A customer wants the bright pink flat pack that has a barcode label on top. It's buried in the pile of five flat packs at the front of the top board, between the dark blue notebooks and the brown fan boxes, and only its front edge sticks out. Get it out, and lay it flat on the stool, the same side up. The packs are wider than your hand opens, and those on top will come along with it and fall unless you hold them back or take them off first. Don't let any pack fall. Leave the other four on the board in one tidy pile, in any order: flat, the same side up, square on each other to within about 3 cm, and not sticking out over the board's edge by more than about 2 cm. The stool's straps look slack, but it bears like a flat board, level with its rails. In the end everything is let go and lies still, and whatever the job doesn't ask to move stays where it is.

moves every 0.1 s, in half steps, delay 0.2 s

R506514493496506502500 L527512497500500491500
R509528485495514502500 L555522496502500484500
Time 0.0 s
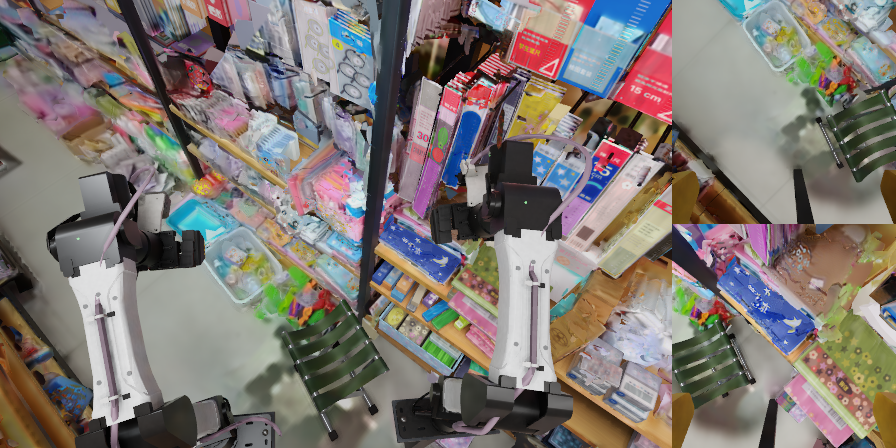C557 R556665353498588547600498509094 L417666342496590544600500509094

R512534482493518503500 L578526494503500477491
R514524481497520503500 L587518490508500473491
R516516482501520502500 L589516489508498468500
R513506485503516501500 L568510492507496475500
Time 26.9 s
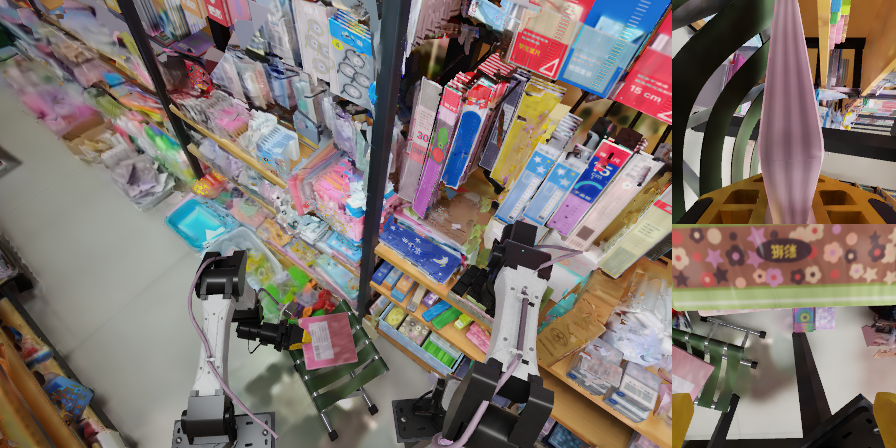C557 R571709328508599508574500432094 L473792339597522488523403503011

hold
hold
hold
hold
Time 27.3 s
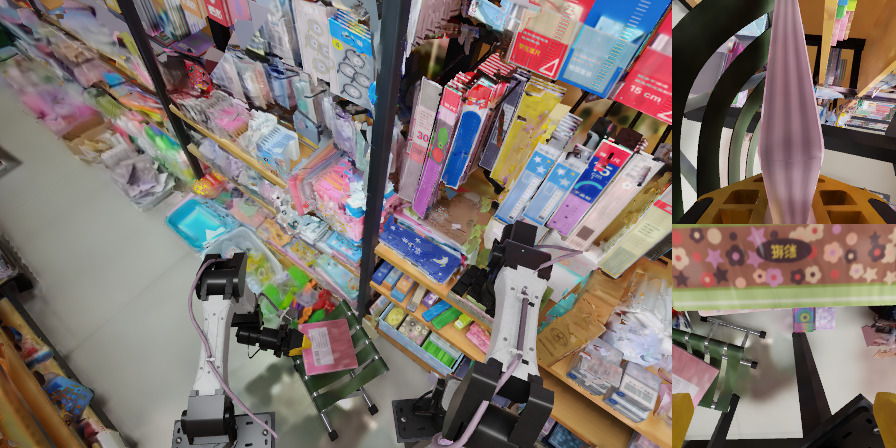C557 R571709328508599508574500432094 L473793336597522487523403509011

L503502501506502513514
L505504502509502526512
L504496505505504537515
L504494509500504544506
L504498514500502546510
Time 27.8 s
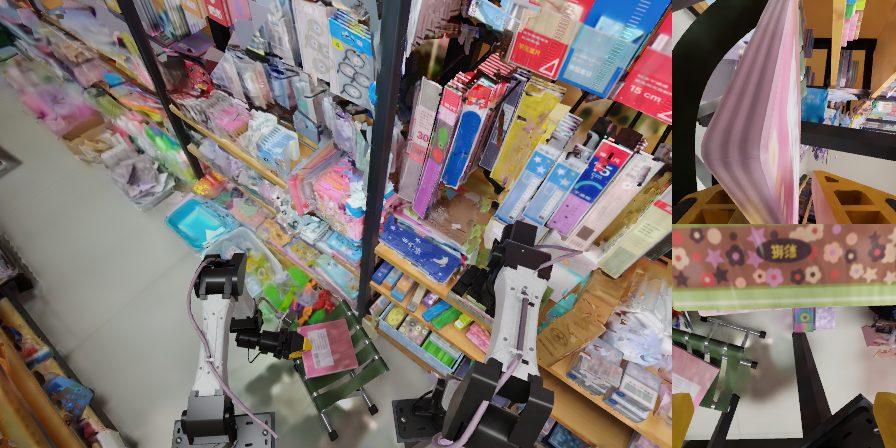C557 R571709328508599508574500432094 L473794335595529490529404501023

L503502512501502548507
L500504511504500549510
L499504512506502550507
L487502515504500535500
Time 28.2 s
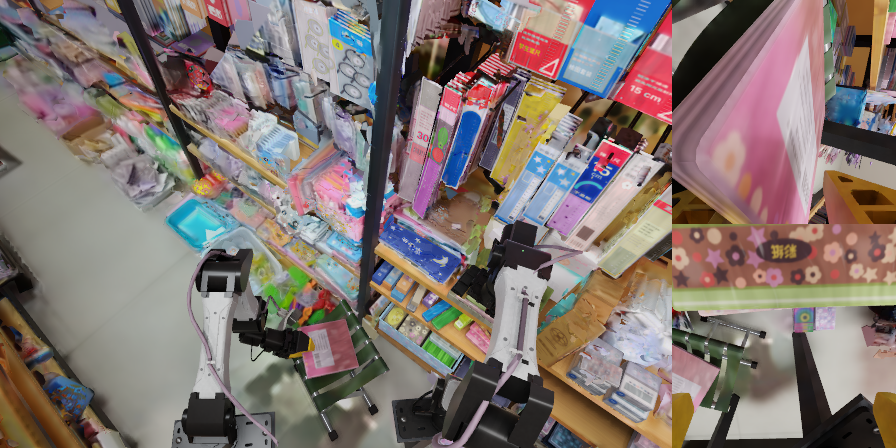C557 R571709328508599508574500432094 L474795334587548489548413497036

L476500519503500523500
L468498521506500513500
L462492523510502509500
L457490532515504504500
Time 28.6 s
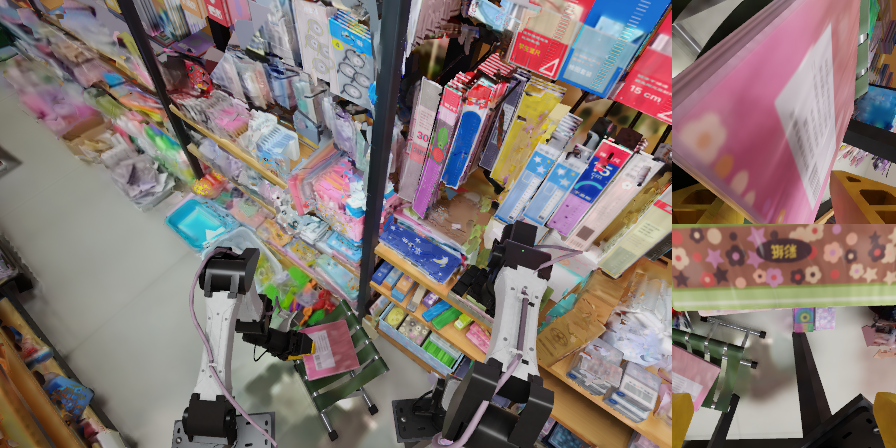C557 R571709328508599508574500432094 L472796332578561487561421499041

L456490534517506504500
L452488541521506504500
L449484538521508504500
L450462535521508504500
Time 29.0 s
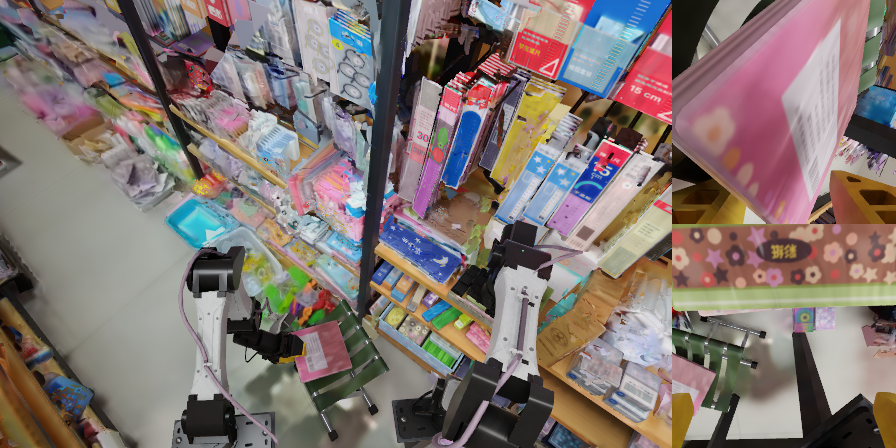C557 R571709328508599508574500432094 L466796331578562487562422504041

L451440539523510503500
L458410543526510504500
L465394535524510505500
L476424526520510506500
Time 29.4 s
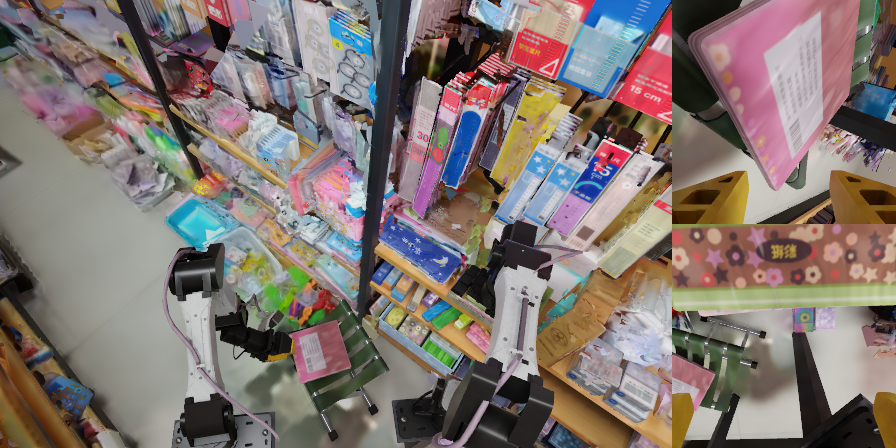C557 R571709328508599508574500432094 L459790332578561488562421504041

L487462521518510505500
L493490510511508504500
L495494504506506504500
L494494507506506504500
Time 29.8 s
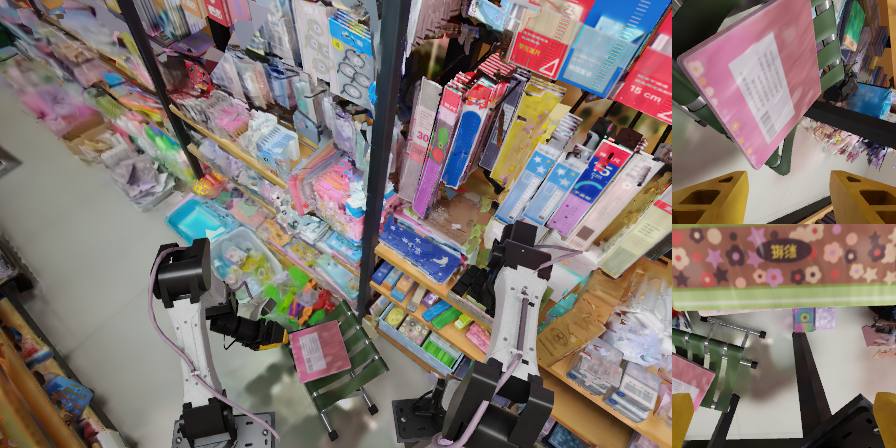C557 R571709328508599508574500432094 L456779335578562490562422498041

L494494507506504504500
L495494509506504504500
L496494511506502504500
L498494510
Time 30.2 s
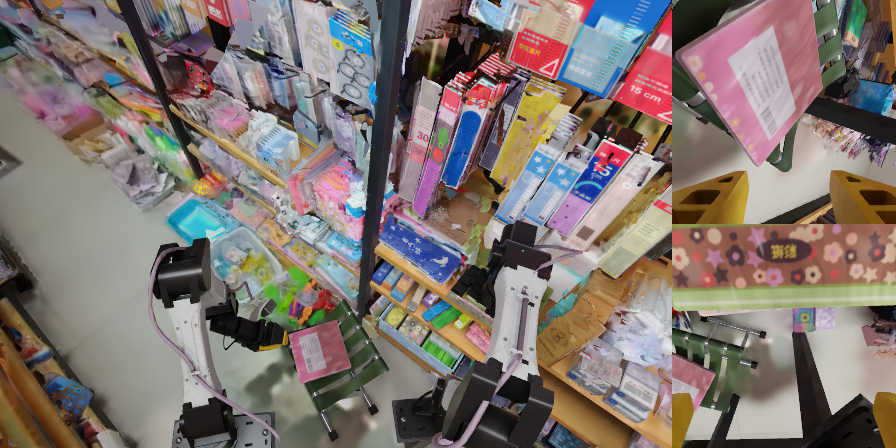C557 R571709328508599508574500432094 L455779335577562489562422497041

L500496504
hold
hold
hold
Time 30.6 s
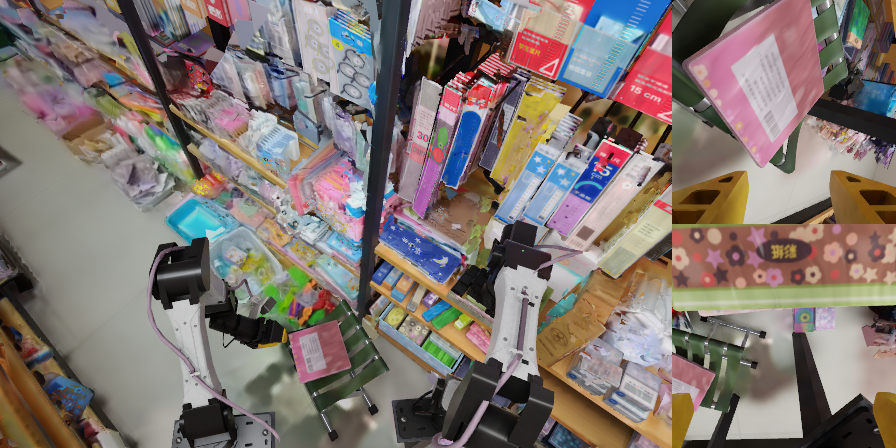C557 R571709328508599508574500432094 L455778336576564490563423494041

hold
hold
hold
hold
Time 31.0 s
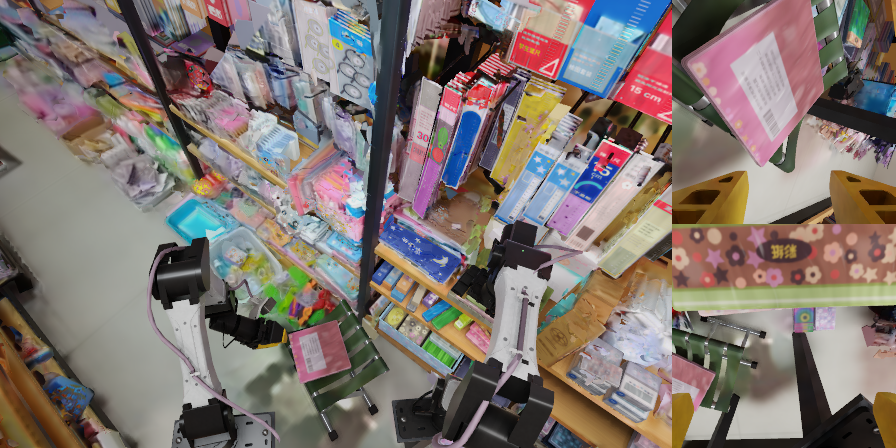C557 R571709328508599508574500432094 L455778336576564490563423495041

hold
hold
hold
hold
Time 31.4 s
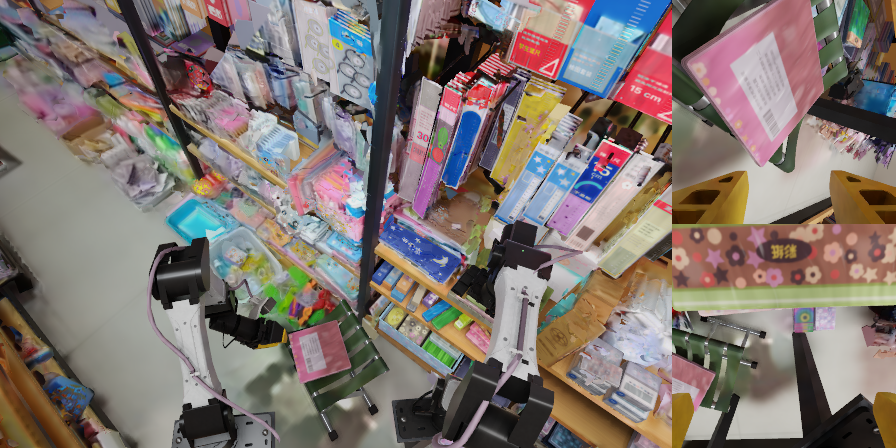C557 R571709328508599508574500432094 L455778336576564490563423494041

hold
hold
hold
hold
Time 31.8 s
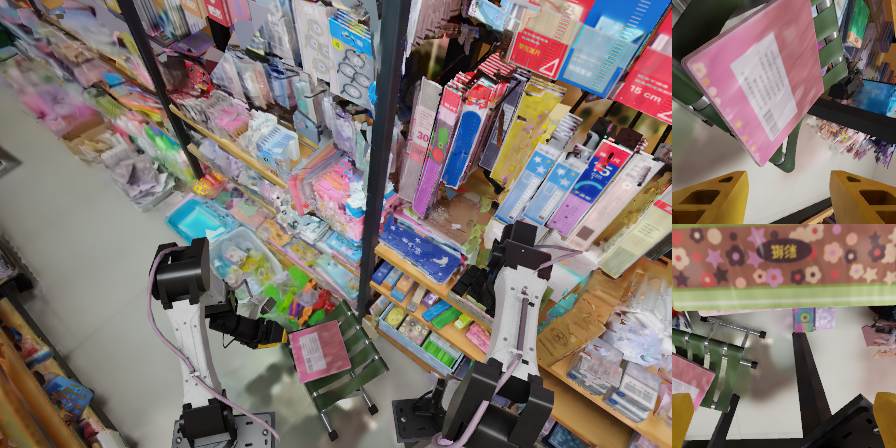C557 R571709328508599508574500432094 L455778336576564490563423495041

done
